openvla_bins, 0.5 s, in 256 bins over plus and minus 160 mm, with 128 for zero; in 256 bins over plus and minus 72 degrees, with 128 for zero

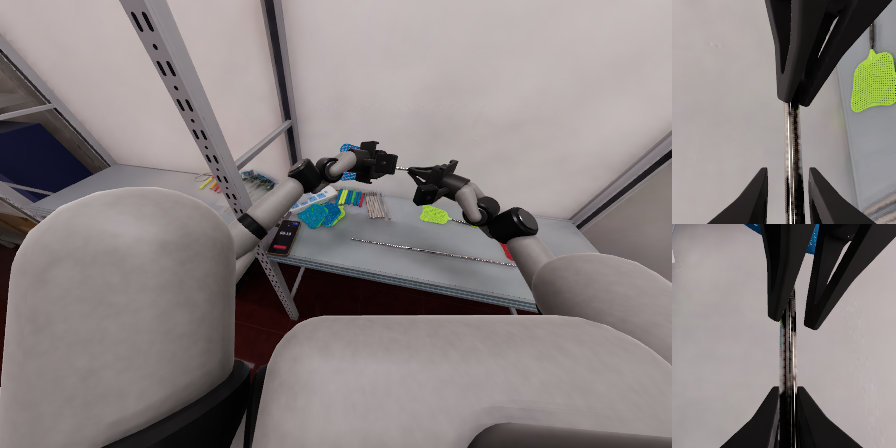R 213 -146 520, -63 -51 58, 1 -76 -65, 8. L 155 -162 529, 90 -2 44, -12 95 30, 20. Base. Camera 530, -1 -70 -72

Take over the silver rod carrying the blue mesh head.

128 128 128 128 128 128 0 125 130 135 126 129 129 56 128 128 128
